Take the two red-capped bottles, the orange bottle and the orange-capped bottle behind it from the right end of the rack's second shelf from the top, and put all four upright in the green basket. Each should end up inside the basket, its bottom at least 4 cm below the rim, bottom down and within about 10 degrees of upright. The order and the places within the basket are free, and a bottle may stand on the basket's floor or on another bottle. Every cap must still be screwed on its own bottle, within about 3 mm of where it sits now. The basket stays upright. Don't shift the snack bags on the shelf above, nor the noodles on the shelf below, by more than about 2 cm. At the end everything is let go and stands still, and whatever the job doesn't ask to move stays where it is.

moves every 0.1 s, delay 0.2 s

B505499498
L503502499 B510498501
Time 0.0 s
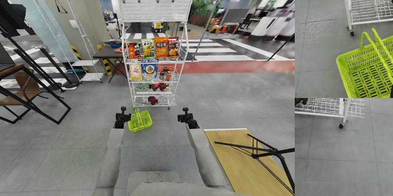C547 R589686362509561578599485501089e579655212 L441681364491560580599514500089e450655212 E500547

L503503499 B515498502
L502502499 B518497502
L501502499 B519496502
B519496502
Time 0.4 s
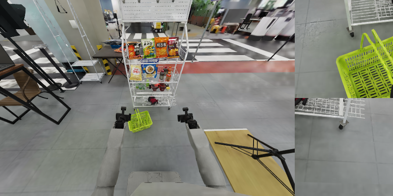C546 R591684366508561579599485502089e581653215 L442680366491560580599514501089e452653214 E500547

B520496502
B520496502
B520496503
B520495503
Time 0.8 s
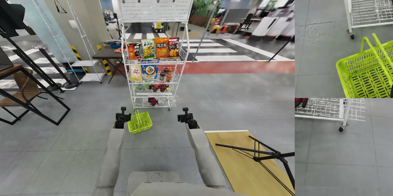C547 R594687365508561579599485502089e585656214 L445683364491560580599514501089e456656213 E500547

B519495503
B519495502
B519496502
B519496502
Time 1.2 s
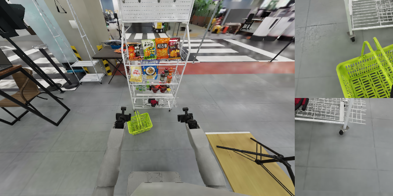C547 R591688364508561579599485502089e582656213 L443683364490560580599514501089e453657212 E500547

B520496503
B520496503
B520496502
B520496502
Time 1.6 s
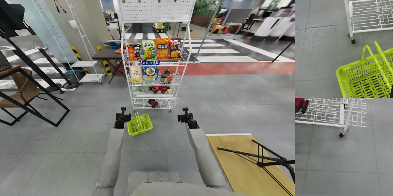C547 R589683363508561579599485502089e580652212 L441679363491560580599514501089e451652211 E500547

B519495502
B519495503
B519495503
B520496503
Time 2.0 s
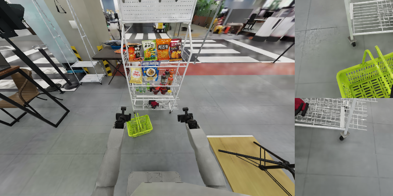C547 R591684365508561579599485502089e582653215 L443679365491560580599514501089e453653213 E500547

B520496503
B520496502
B520496502
B519496502
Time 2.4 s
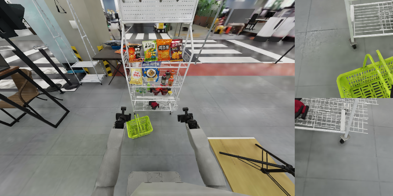C548 R591686363508561579599485501089e581654212 L443681363491560580599514501089e452654211 E500547

B519496502
B519496503
B519495503
B520495503
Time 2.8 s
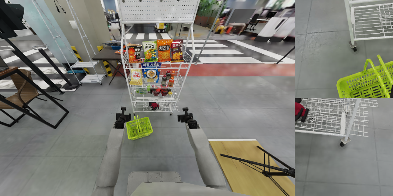C547 R587686365508561579599485501089e578655214 L439682366491560580599514500089e449655214 E500547

B520495502
B520496502
B520496502
B519496503
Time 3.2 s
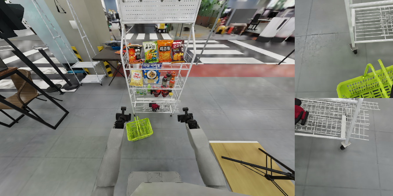C547 R589689360507561579599485503089e581658209 L441684358490560580599514502089e452658207 E500547

B519496503
B519496502
B519496502
B520496502
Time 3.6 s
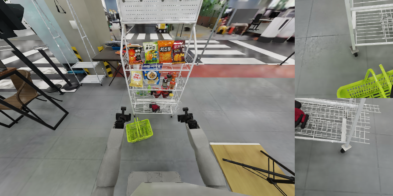C547 R590685364508561579599485502089e581654213 L442680364491560580599514501089e452654212 E500547

B520495503
B520495503
B520495503
B519496503
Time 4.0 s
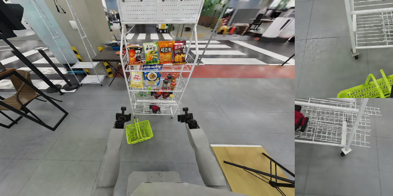C547 R591686363508561579599485501089e581655213 L443681364491560580599514501089e452655212 E500547

B519496502
B519496502
B519496502
B519496503
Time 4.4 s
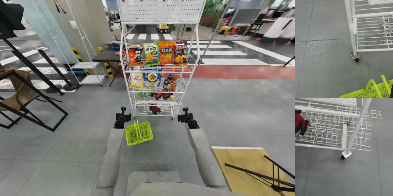C547 R589685364508561579599485501089e579654213 L441680364491560580599514500089e450654212 E500547

B519495503
B520495503
B520495502
B520496502
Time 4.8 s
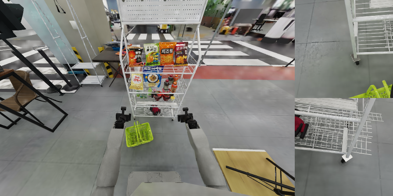C546 R590686365509561578599485500089e578655214 L441681367492560580599514500089e449655215 E500547

B520496502
B519496503
B519496503
B519496503
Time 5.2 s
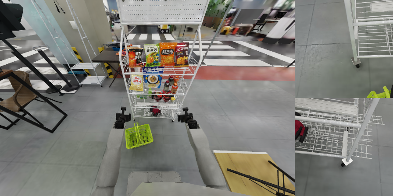C547 R590684364508561579599485501089e581653214 L442679365491560580599514501089e452653213 E500547

B519496502
B519495502
B520495502
B520495503
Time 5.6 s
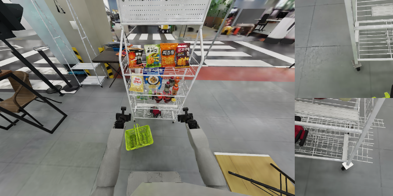C547 R589690367508561579599485502089e581659216 L441685366490560580599514501089e452659215 E500547

B520496503
B520496503
B519496502
B519496502
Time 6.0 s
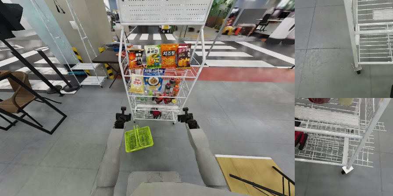C546 R587684364509561578599485500089e575653213 L439679366492560580599514499089e446653215 E500547

B519495502
B519495503
B519495503
B520496503
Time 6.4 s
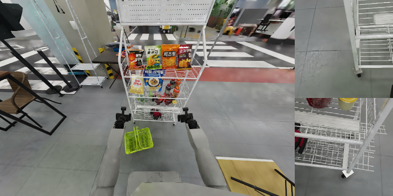C546 R594683370508561579599485502089e584651219 L445678370491560580599514501089e455652218 E500547

B520496502
B520496502
B519496502
B519496503
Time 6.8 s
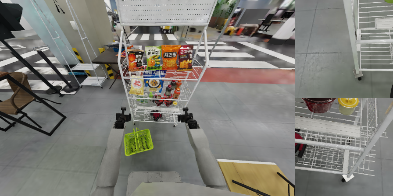C547 R592687365508561579599485501089e582656214 L444682366491560580599514500089e453656214 E500547

B519496503
B519495503
B519495502
B520495502
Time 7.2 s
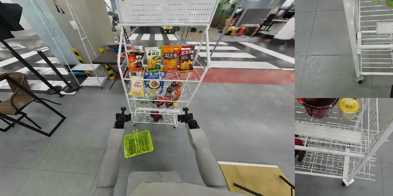C547 R586687366508561579599485501089e576656215 L438683367491560580599514501089e447656215 E500547

B520496502
B520496503
B520496503
B519496502
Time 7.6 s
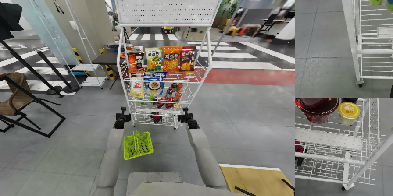C547 R589686359509561578599485500089e578654208 L441681361492560580599514500089e449654209 E500547

B519495502
B519495502
B519495503
B514496502
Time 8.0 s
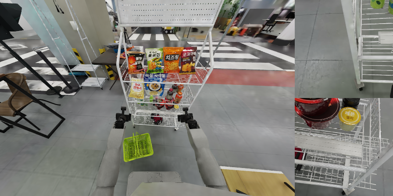C547 R588687364508561579599485502089e579655213 L439682363490560580599514501089e450655211 E500547

B510497501
B505498501
hold
hold
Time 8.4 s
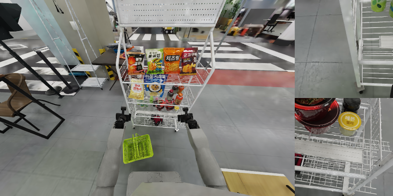C547 R591685363508561578599485501089e581654212 L443680364491560580599514500089e452654212 E500547

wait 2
R495491501504502500500
R491483503509504501500
R483473504514506502500
R479471502515507503500
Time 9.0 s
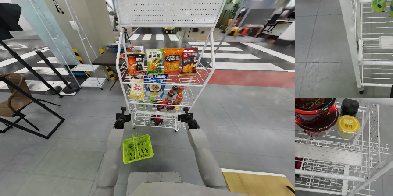C547 R591681364511556582599485497089e577654211 L443680364491560580599514500089e452654212 E500547

R477468502516508503500
R478467503516508502500
R478467504516508502500
R479467503516507503500e486499497
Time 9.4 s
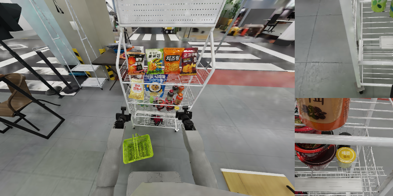C547 R584668366520536591598489483089e567655208 L443680364491560580599514500089e452654212 E500547

R480468503516507503500e494500499
R483468504515507501500
R492475503512507501500
R490482502509504502500e504500504
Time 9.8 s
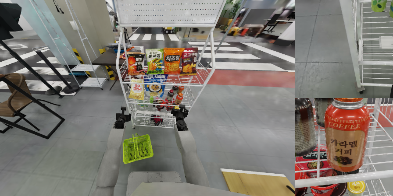C547 R575655367529516595596497471089e560654207 L443680364491560580599514500089e452654212 E500547

R491490502505502501500e510501503
R499497502
R509501500
R503500500
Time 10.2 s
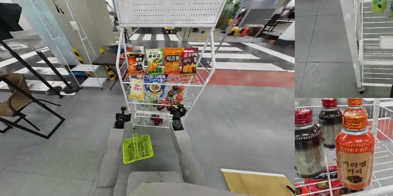C547 R572650367532509594595502468089e559654208 L443680364491560580599514500089e452654212 E500547

hold
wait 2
R504506509
R507512518
R510516527e517501527
